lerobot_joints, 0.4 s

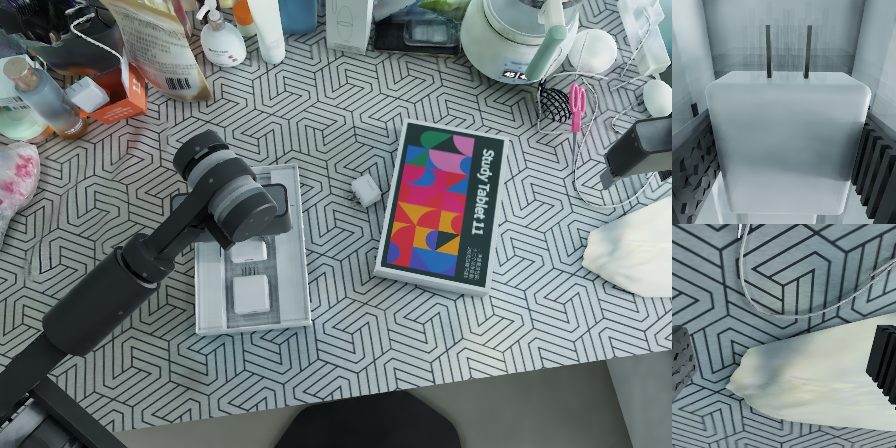R joints -69 75 101 -107 13 130 -6, 482 -433 104, 0 -1 -100, -2 -100 1, 80. L joints -121 -95 146 -87 -24 107 -57, 504 135 49, 0 -1 -100, -6 -100 1, 50. Camera 248 46 840, 31 -5 -95, -17 -99 0
{"right_j1.pos": -69.0, "right_j2.pos": 75.1, "right_j3.pos": 100.6, "right_j4.pos": -107.0, "right_j5.pos": 12.7, "right_j6.pos": 129.9, "right_j7.pos": -6.1, "right_grip.pos": 100, "left_j1.pos": -120.6, "left_j2.pos": -95.0, "left_j3.pos": 146.4, "left_j4.pos": -86.8, "left_j5.pos": -23.9, "left_j6.pos": 106.8, "left_j7.pos": -57.2, "left_grip.pos": 63}

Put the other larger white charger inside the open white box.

{"right_j1.pos": -69.0, "right_j2.pos": 75.1, "right_j3.pos": 100.6, "right_j4.pos": -107.0, "right_j5.pos": 12.7, "right_j6.pos": 129.9, "right_j7.pos": -6.1, "right_grip.pos": 100, "left_j1.pos": -119.4, "left_j2.pos": -95.2, "left_j3.pos": 146.5, "left_j4.pos": -84.8, "left_j5.pos": -22.3, "left_j6.pos": 105.2, "left_j7.pos": -55.5, "left_grip.pos": 10}
